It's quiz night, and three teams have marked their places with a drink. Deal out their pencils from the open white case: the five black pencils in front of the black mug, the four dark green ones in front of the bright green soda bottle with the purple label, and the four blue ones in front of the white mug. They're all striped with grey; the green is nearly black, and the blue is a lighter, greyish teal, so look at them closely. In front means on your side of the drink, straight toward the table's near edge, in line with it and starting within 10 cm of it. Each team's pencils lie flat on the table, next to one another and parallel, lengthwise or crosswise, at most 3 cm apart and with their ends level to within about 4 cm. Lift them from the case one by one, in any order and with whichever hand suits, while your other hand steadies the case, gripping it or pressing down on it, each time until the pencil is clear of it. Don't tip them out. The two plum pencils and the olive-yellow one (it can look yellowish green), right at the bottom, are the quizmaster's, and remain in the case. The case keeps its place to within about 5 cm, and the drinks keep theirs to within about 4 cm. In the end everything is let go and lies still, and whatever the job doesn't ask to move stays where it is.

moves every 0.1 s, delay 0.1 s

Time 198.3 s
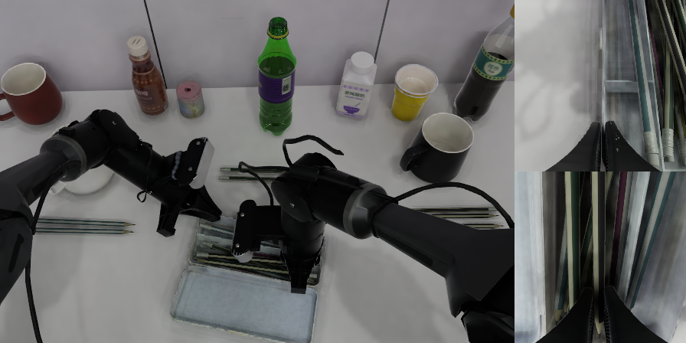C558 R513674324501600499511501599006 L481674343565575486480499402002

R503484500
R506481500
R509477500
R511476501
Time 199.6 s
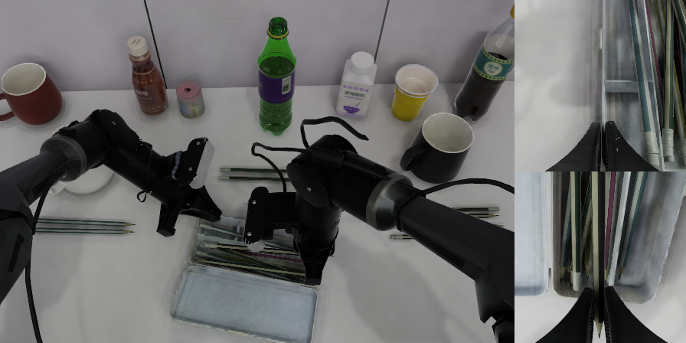C558 R518666324501600499511501599006 L481674343565575486480499402002

hold
hold
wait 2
R510500501
R521501502
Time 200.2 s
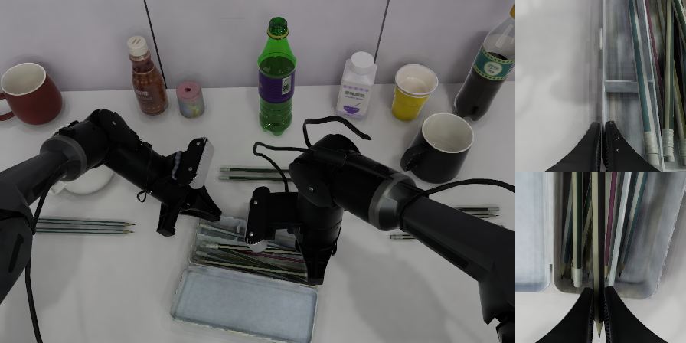C558 R518665323501600499511501599006 L481674343565575486480499402002

R532502504
R537502506501498501500
R538502508
R539502509501497501500
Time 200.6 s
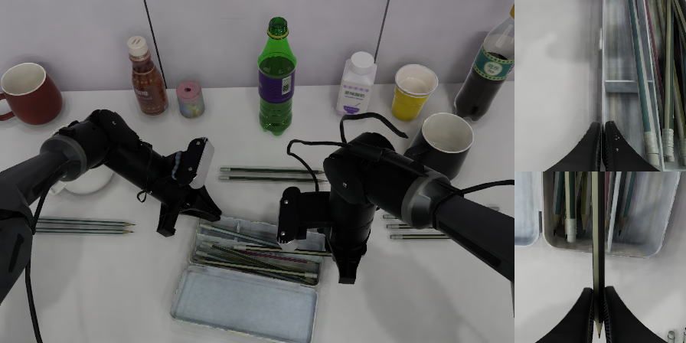C558 R530666323502600497510503599006 L481674343565575486480499402002

R539502508
R539502508502498501500
R539502508502498501500
R539502508502497501500
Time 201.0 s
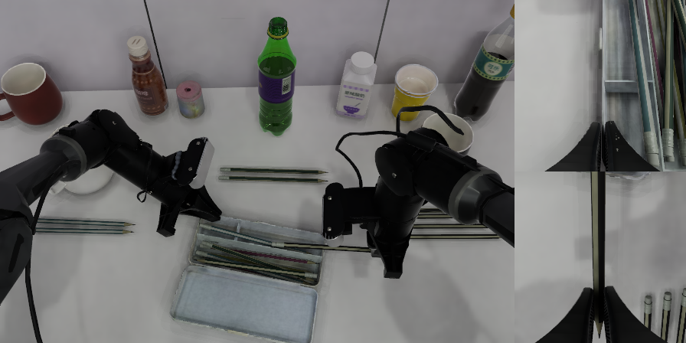C558 R543666325502600496509503600006 L481674343565575486480499402002

R540502508502497501500
R540502508502497501500
R540502508
R540502508
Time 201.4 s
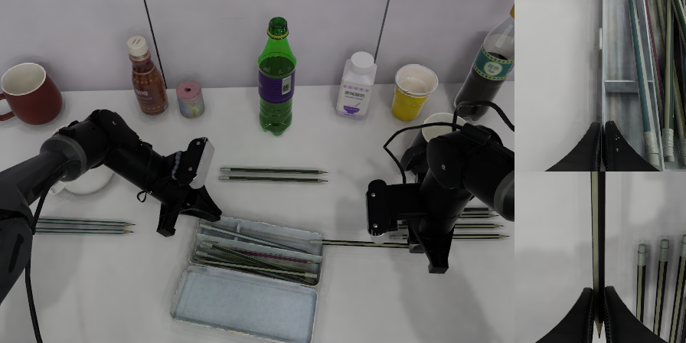C558 R557667327501600497507503600006 L481674343565575486480499402002

R540503507501498501500
R540503507
R540503507501497501500
R540503508501497501500
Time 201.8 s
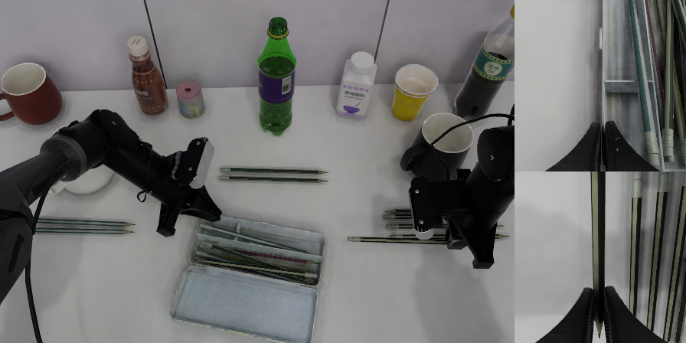C558 R573667328501600497505503600006 L481674343565575486480499402002

R537506508501497501500
R532508509
R525508510
R516512510
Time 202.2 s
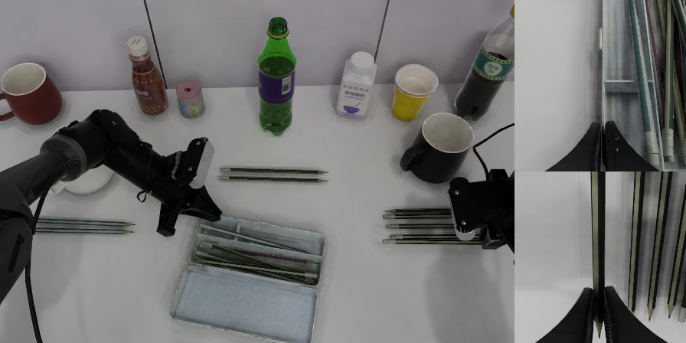C558 R586668329500600496502504600006 L481674343565575486480499402002

R508514509
R504516508
R502515506
R502515503
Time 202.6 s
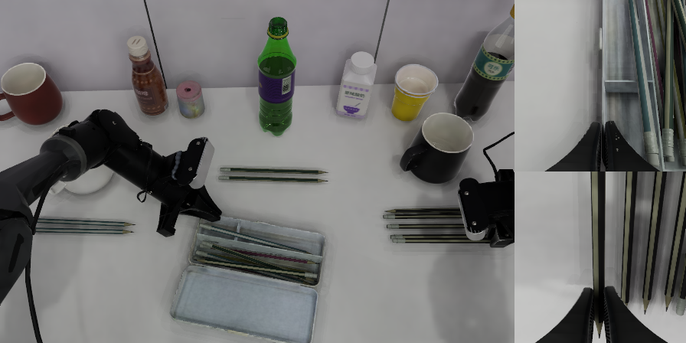C558 R589671330500600498502502600006 L481674343565575486480499402002

R500512502
R500512502
R499513502
R499515502
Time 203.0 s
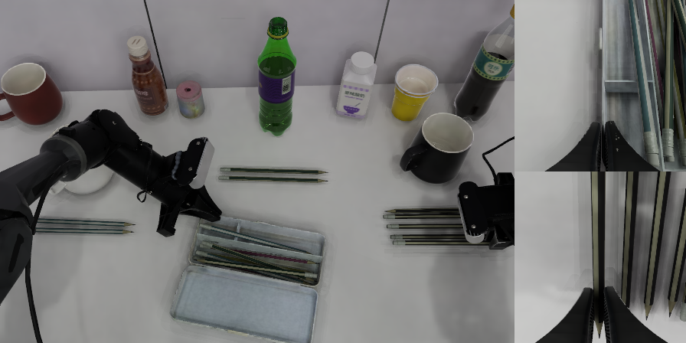C558 R590673331500600498501502600006 L481674343565575486480499402002

R499513502
R499509502
R499507502
R499506502500500500514
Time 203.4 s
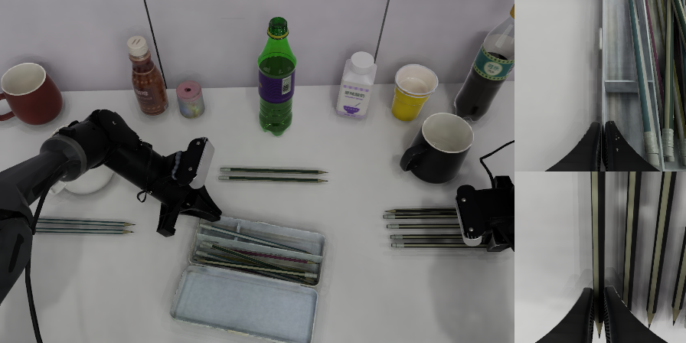C558 R590676331500600498501502600006 L481674343565575486480499402002

R499506502500500500507
R498506501
R498504501
R499503501
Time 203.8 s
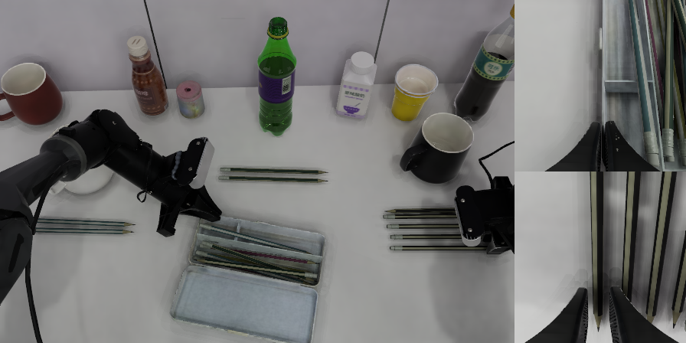C558 R590677331500600498501502600013 L481674343565575486480499402002

hold
hold
hold
hold
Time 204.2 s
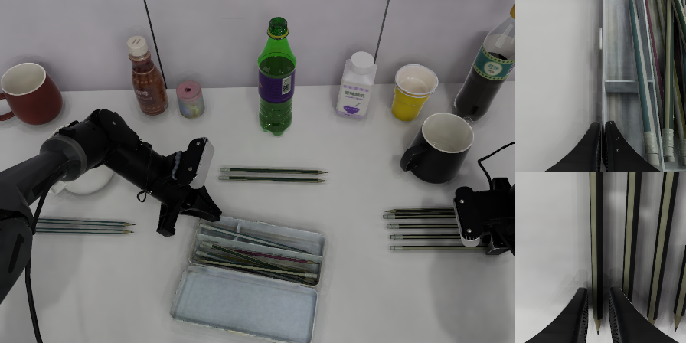C558 R590677331500600498501502600013 L481674343565575486480499402002

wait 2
R498490500
R497481500
R485475501
R475472501
R466473501
R463475500
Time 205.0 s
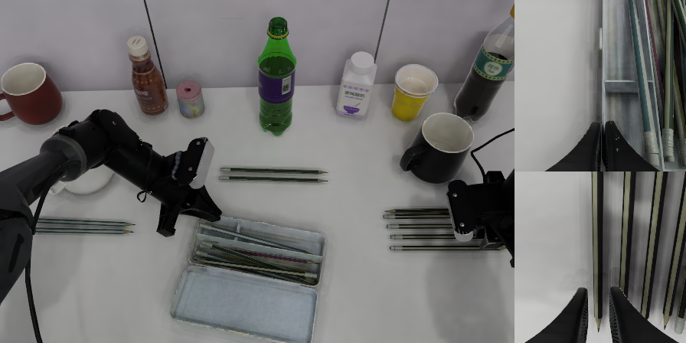C558 R584672331500600498501502600013 L481674343565575486480499402002

R462478499
R462481498
R461484498501502500500
R460486497501503500500
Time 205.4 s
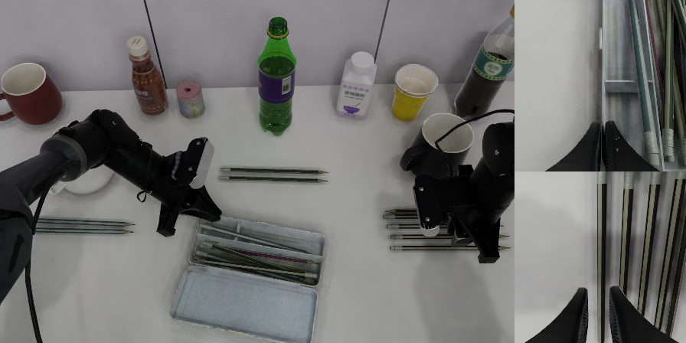C558 R571668330500600497501503600013 L481674343565575486480499402002

R460489496501503500500
R460491496502503500500
R460492496502503500500
R460492496502503500500
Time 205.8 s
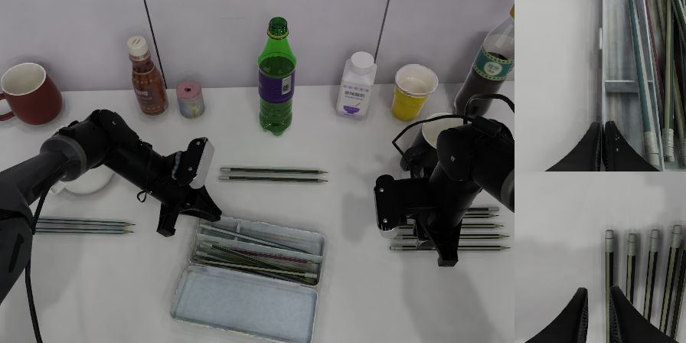C558 R558666329500600497504503600013 L481674343565575486480499402002

R460493496501503500500
R461495496500503500500
R461496495500503500500
R461497495500503499500
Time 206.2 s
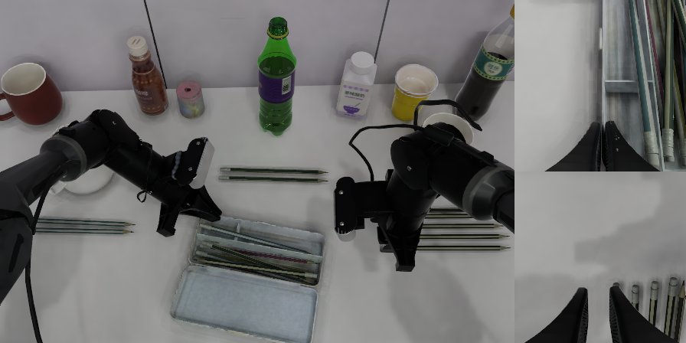C558 R544665327500600499506501600013 L481674343565575486480499402002

R460497495500503500500
R460497495501503500500
R460496495501503500500
R460496495501503500500
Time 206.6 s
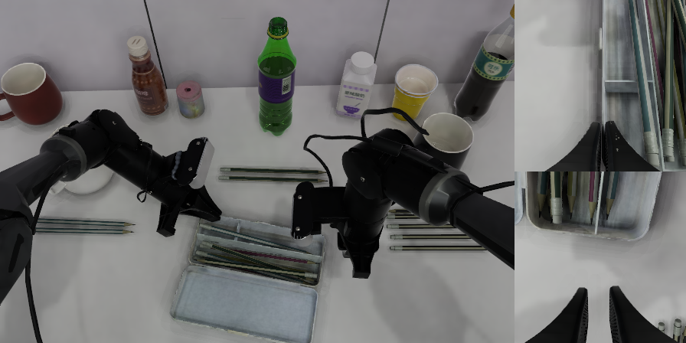C558 R530665325500600499509501600013 L481674343565575486480499402002

R460496495501503500500
R460497496502503501500
R462497496501503501500
R466496496
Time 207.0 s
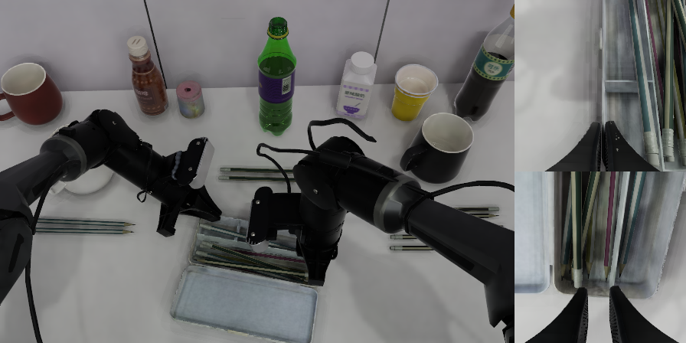C558 R517665323499600500512500599013 L481674343565575486480499402002

R473496497
R480501497500501499500
R485505498
R488506499499501499500
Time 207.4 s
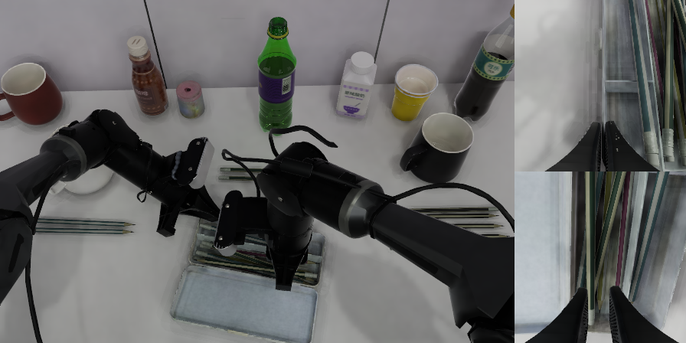C558 R508666322499600500514500599013 L481674343565575486480499402002

R490505500
R491503501500501499500
R494500501
R497501501
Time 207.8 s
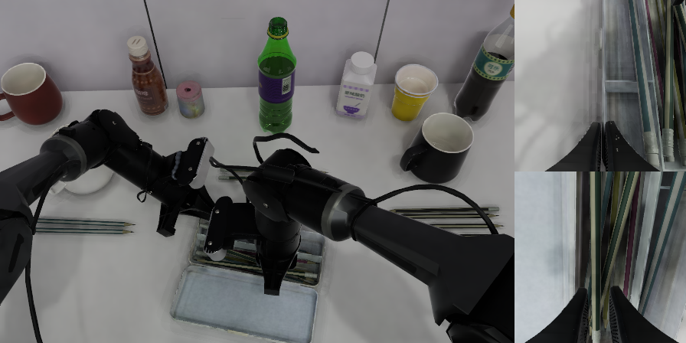C558 R505669321500600499515501599013 L481674343565575486480499402002

R499502500
R499504501
R500505500
R500504500
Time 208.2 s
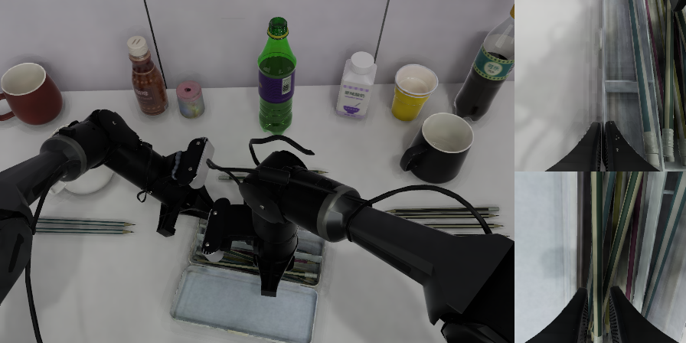C558 R504670321500600498515501599013 L481674343565575486480499402002

hold
hold
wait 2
R500502500
R501505500
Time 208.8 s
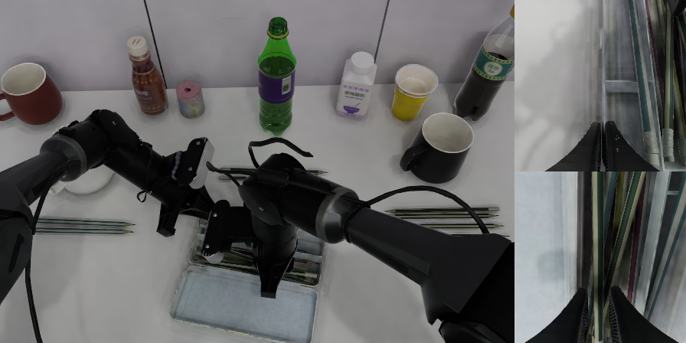C558 R504671321501600498515501599013 L481674343565575486480499402002

R501507501
R501507501
R501506501
R501505501
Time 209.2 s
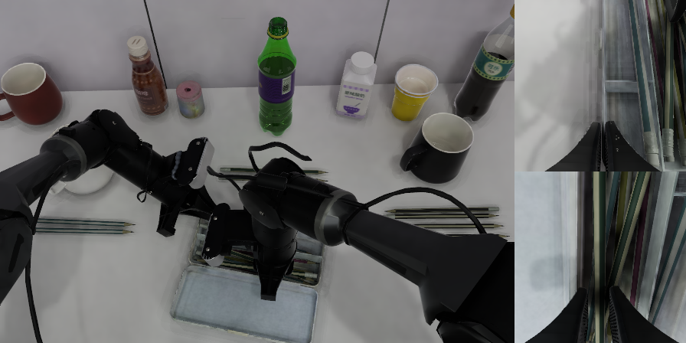C558 R504673321500600498515501599013 L481674343565575486480499402002

R501503501
R501501501
hold
hold
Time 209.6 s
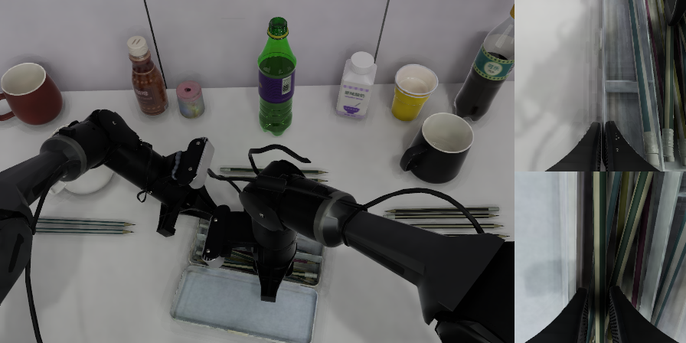C558 R504674321500600499515501599013 L481674343565575486480499402002

R501500501500500499495
R501500501500500499495
R501500500499500500495
R500500501500500500495
R500500501500500500495
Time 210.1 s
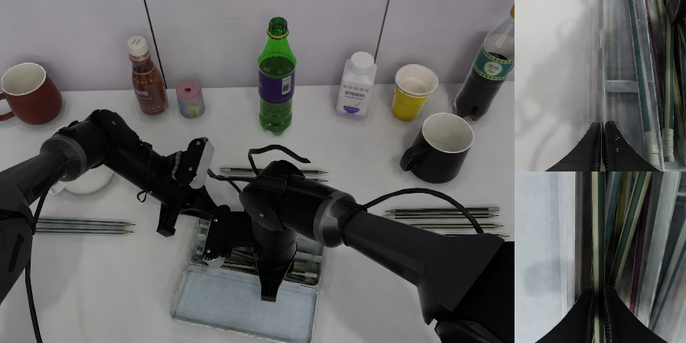C558 R504674321501600499515501599006 L481674343565575486480499402002

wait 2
R500498500500500500506
R499497500
R499494501
R499491501
R501487500
R503484500
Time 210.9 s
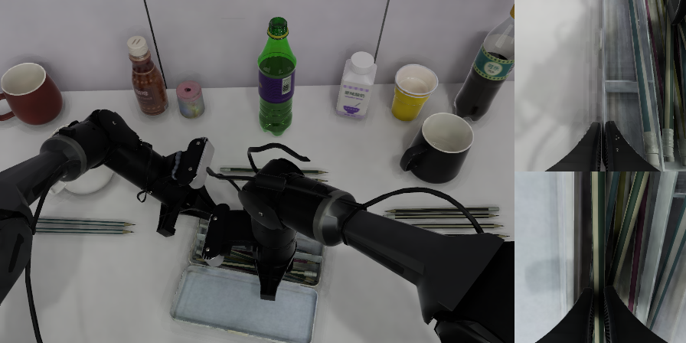C558 R504674321501600499515501599006 L481674343565575486480499402002

R507481499502500500500
R510478499503500501500
R512477499504500501500
R514480498503500500500
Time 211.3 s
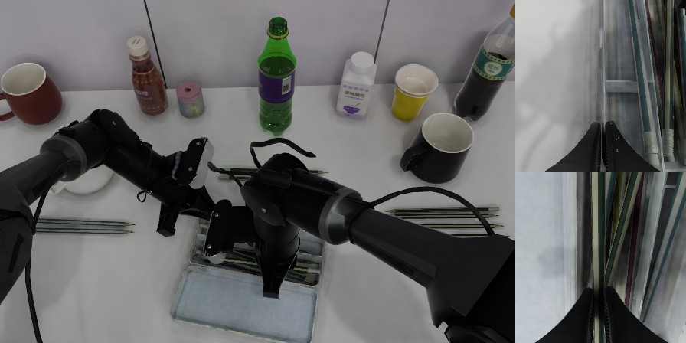C558 R505669321501600500515500599006 L481674343565575486480499402002

R512486498
R509491499
R506494499
R505495499
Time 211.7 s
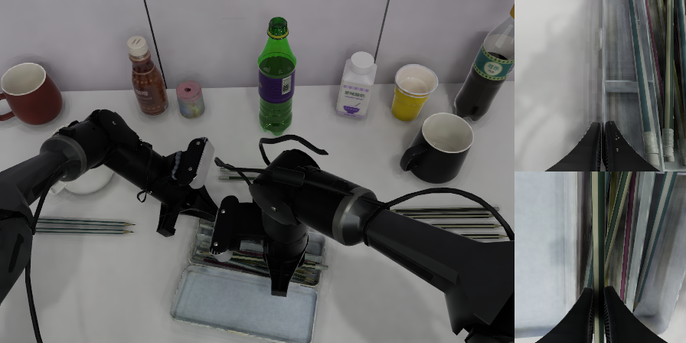C558 R508666321501600502515498599006 L481674343565575486480499402002

R504495499
R504495499
R504496499
R502498499
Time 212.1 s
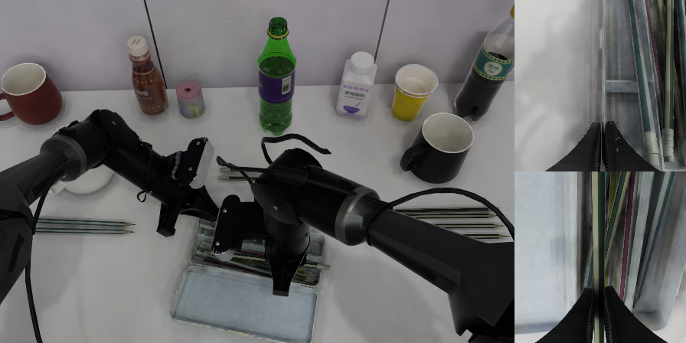C558 R508666321501600502515498599006 L481674343565575486480499402002

R501499500
hold
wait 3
R502500510502499500500
R505500519503499500500
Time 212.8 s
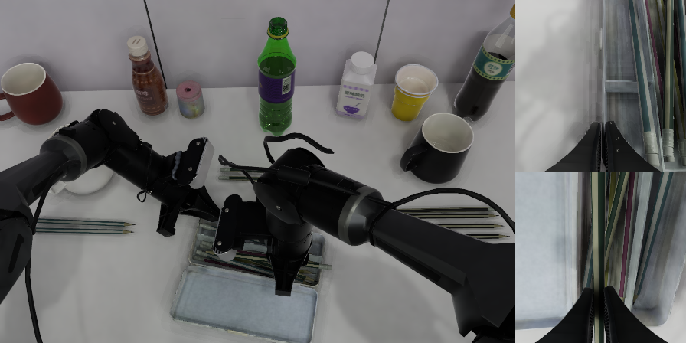C558 R509665321501600502515498599006 L481674343565575486480499402002

R507500531504498500500
R507501539505497500500
R508503542505497500500
R509504543505497500500
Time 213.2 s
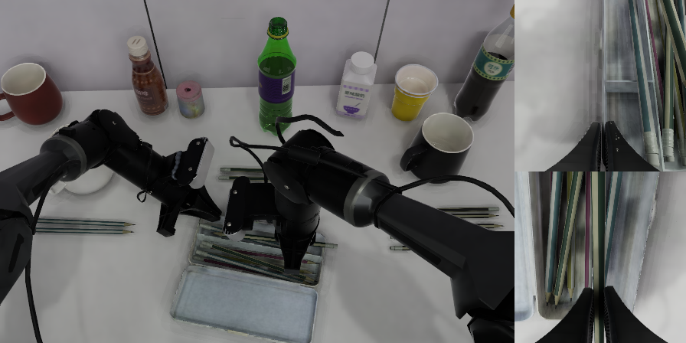C558 R512664330501600506513494599006 L481674343565575486480499402002

R507504543505496500500
R505504544505496499500
R501506543506495499500
R497507543506495499500
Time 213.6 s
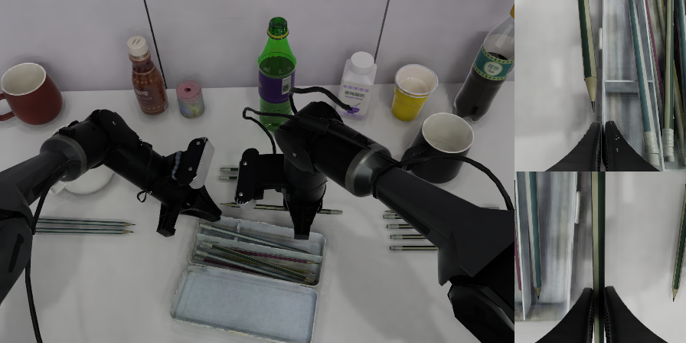C558 R515665342501599511510489599006 L481674343565575486480499402002

R494511539506495500500
R493513533505495500500
R493513526504496500500
R494515518502497500500
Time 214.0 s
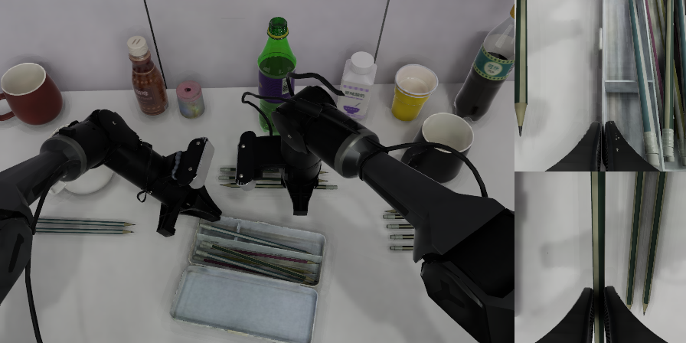C558 R514668355502599517504483598006 L481674343565575486480499402002

R495515513
R496515509
R496513508
R496511507
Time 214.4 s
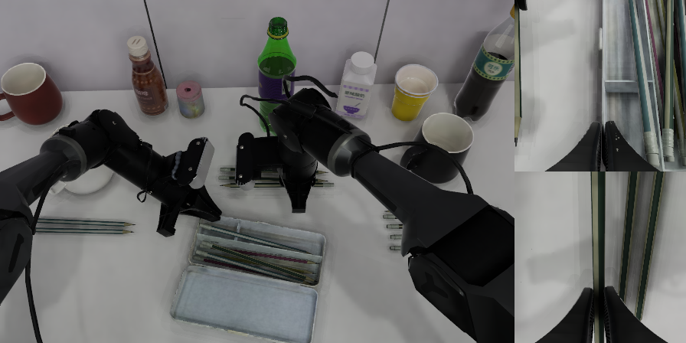C558 R514672358502598517502483598006 L481674343565575486480499402002

R496510506
R497511505499500500500
R497512504
R498512503498500501500
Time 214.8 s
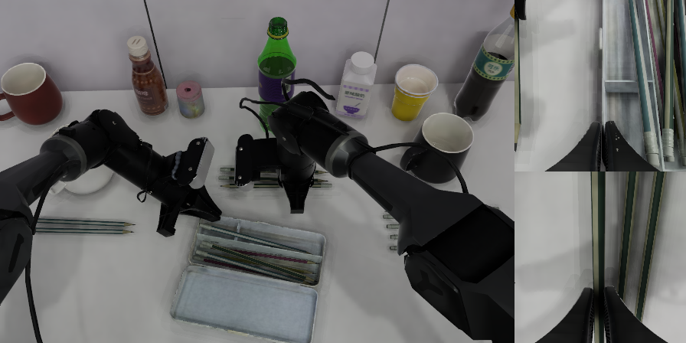C558 R513675359502598517501483598006 L481674343565575486480499402002

R498508502
R497505502
R496504502499500501514
R495503501499500501507
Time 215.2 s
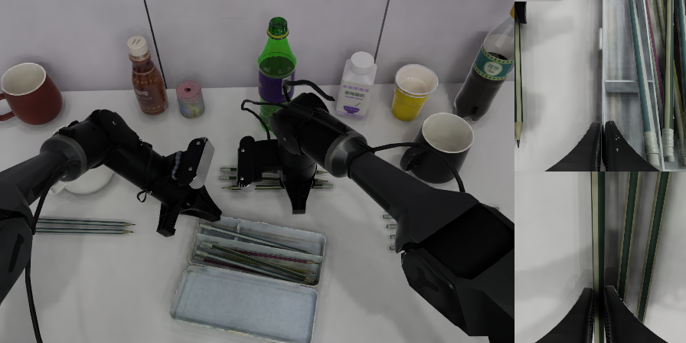C558 R514676359502599517501483599009 L481674343565575486480499402002

R495503501
R495503500
R496503500
R498502500
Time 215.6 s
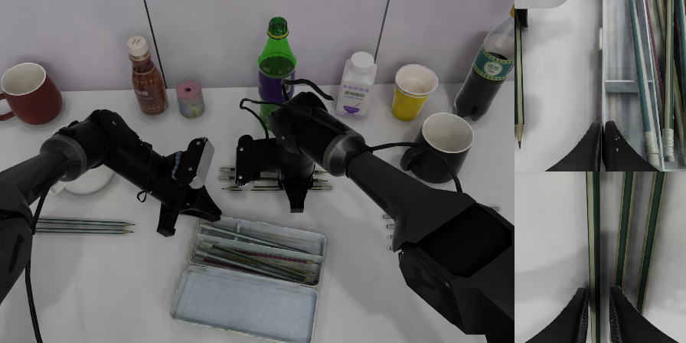C558 R513677360502599516501484599013 L481674343565575486480499402002

hold
hold
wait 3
R500492498502500501500 L500500500500500500514
R500484497504500502500 L500500500500500500509
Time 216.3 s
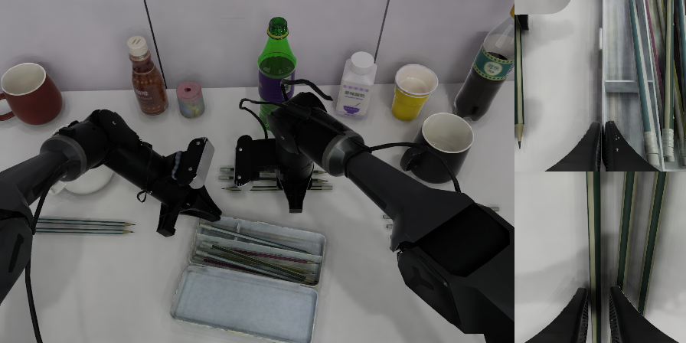C558 R513677360501599516501484599013 L481674343565575486480498402005

R500472496504500503500
R500461497504501503500
R503466491501501508500 L497493501503500499500
R507474483498502513500 L493486502505500498500
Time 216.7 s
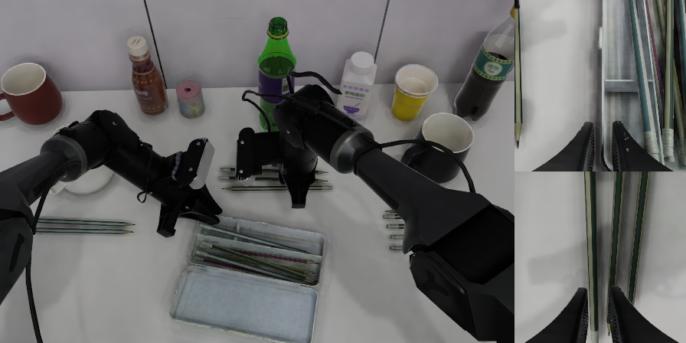C558 R513671360499598519501481598013 L481674343565575485480498402011

R510484477496503517500 L497475500505501498500
R512491477496504520500 L502464501505501498500
R512495478497504522500 L507466494504502504500
R511496478498503523500 L511471488504503510500
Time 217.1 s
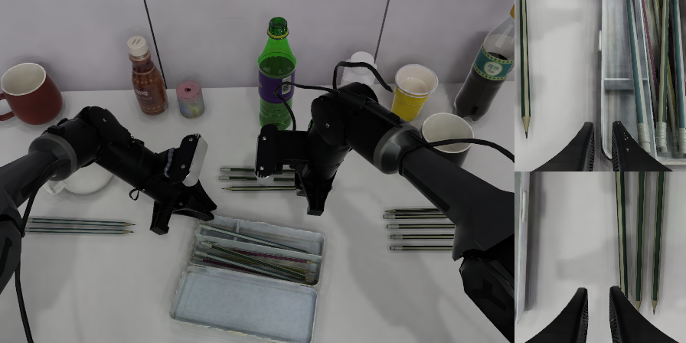C558 R517665351482598512508489599013 L479670343564576488481501402011

R510496478499504524500 L511480483504504516500
R510496478500504524500 L509485481504504519500
R510496479500504523500 L506489482505503520500
R510496480501504522500 L505491483506503520500
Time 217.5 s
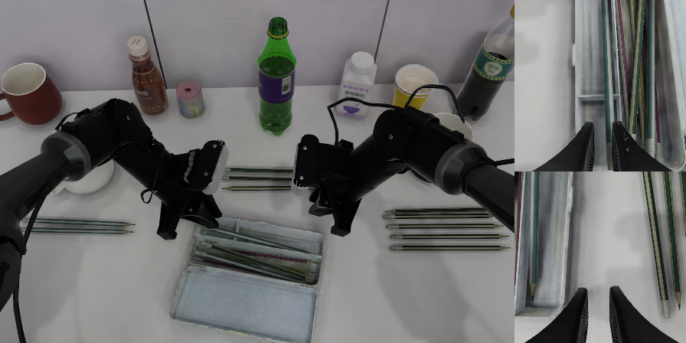C558 R521665342457590509514496599013 L481666337548587486476498403011

R507496487501503515500 L504490490506502513500
R505499490501503512500 L503491491506502512500
R504502490501503510500 L503491490506503512500
R504503490501502509500 L504492490506502511500
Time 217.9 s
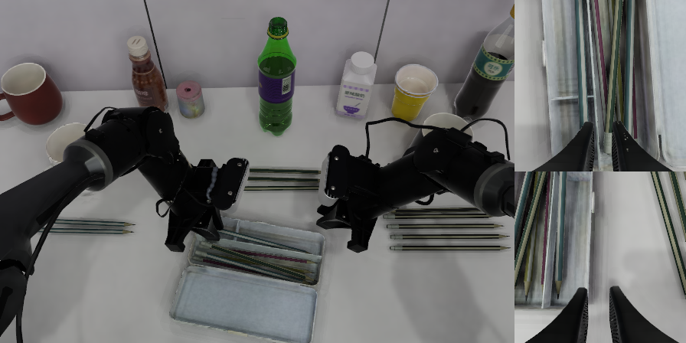C558 R523665338443582510517500599013 L481666332532594488473497404011

R502504494501502507500 L504492491505502509500
R501505497501502504500 L503492492504502507500
R500506497500502503500 L502492492504502506500
R500509497 L502492491503502506500
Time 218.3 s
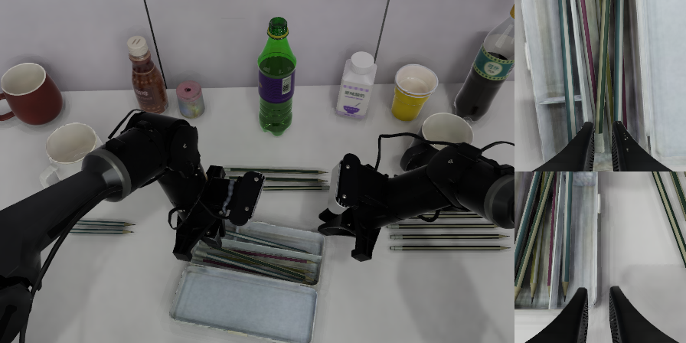C558 R523666336436576512519501598013 L482667329519598492471498404011

R501508498 L502492493502501504500
R502507498 L502492493502501504500
R502506498 L502492493502501504500
R502505497 L502492494502501503500
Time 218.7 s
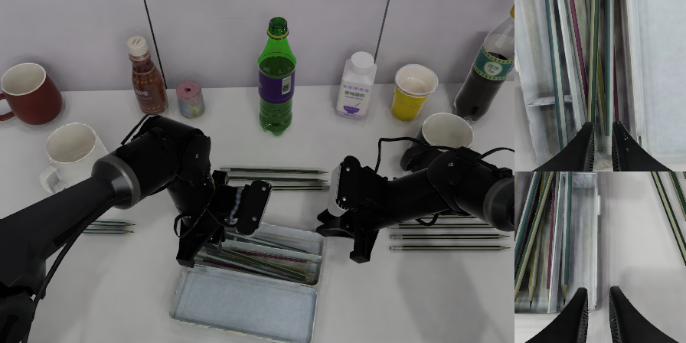C558 R523667336435575513519500598013 L482667327512599494470498405011

R502505497 L502492496
R502505497 L502492497
R502504498 L502492498
R501503499 L502492498
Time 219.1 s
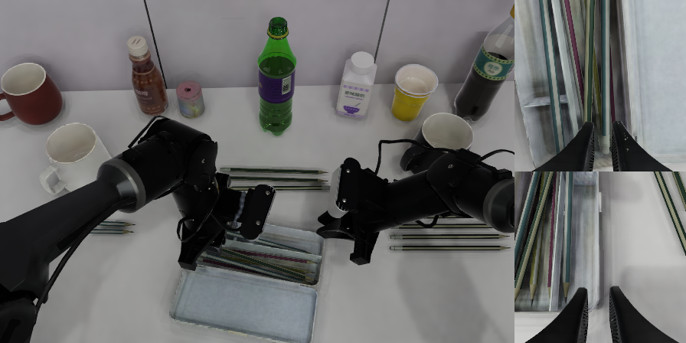C558 R523668335435575512520501598013 L482667327510599494470498405011

L502492498
L502493498
L501495499
L501497500
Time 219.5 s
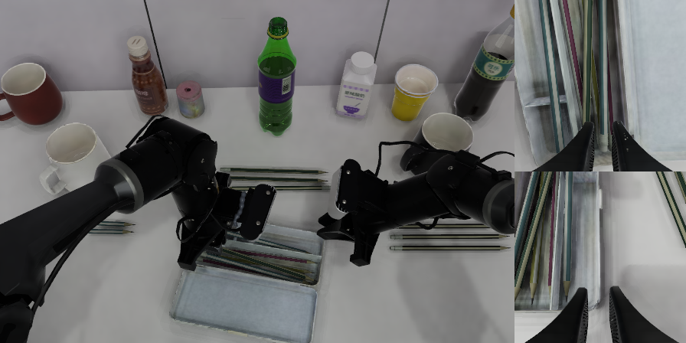C558 R523668335435575512520501598013 L482665326510599495470498405011

hold
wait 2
R497504501 L500502501501500502500
R493508501 L499505502502500505500
R494507501 L499505502502500504500
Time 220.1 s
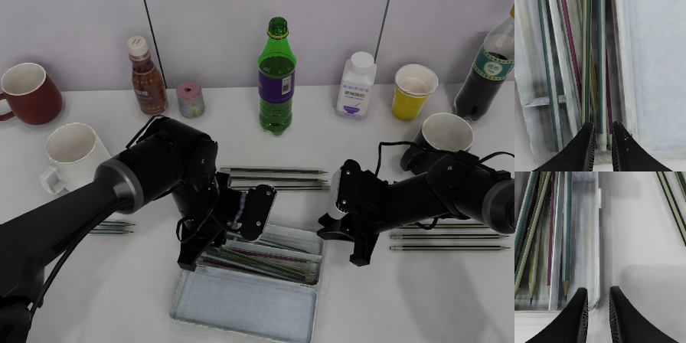C558 R523669336436575513521502598013 L482665326509599495470498405011

R492507500 L498508503502500505500
R491506500 L497511503502500506500
R491507499501498501500 L497513504502499507500
R492505499 L498514503501499506500
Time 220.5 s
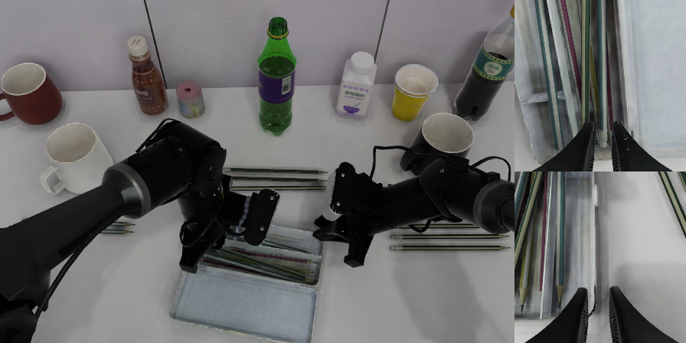C558 R522672336436575513522502598013 L481666326504600498469499405011

R493503499 L499514503501500504500
R494503499 L500514503
R494502499 L500513503501500502500
R495501499 L500512502
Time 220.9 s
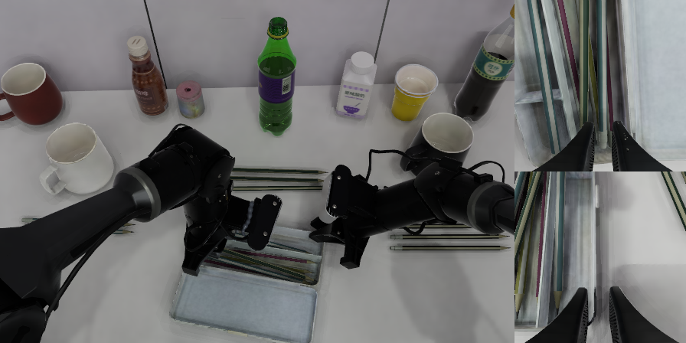C558 R520673336435575513521501598013 L481669327499600499470499405011

R496501499 L499510500
R497501499 L499508500
R497500499 L499508500
R498500499500499499495 L499507500
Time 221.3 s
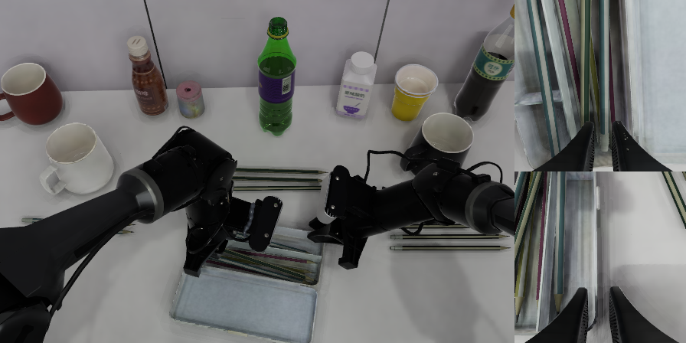C558 R520674336435575513521501598013 L481670327499600499470499405011

R499500500500499499495 L500507500
R499500500500500500495 L500506500
R500499501500500500495 L500504500
hold
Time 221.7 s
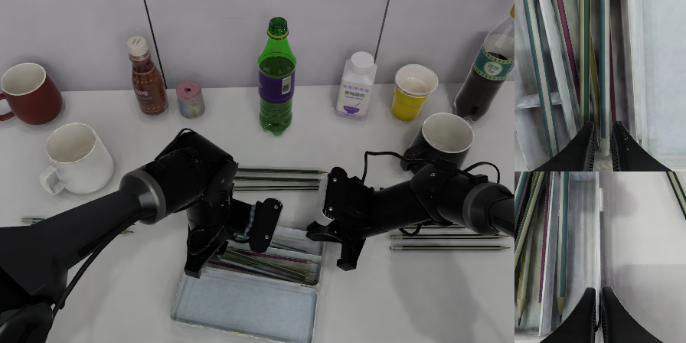C558 R519674336435575512520501598003 L481671327498600499470499405011

hold
hold
hold
R500499501500500500507
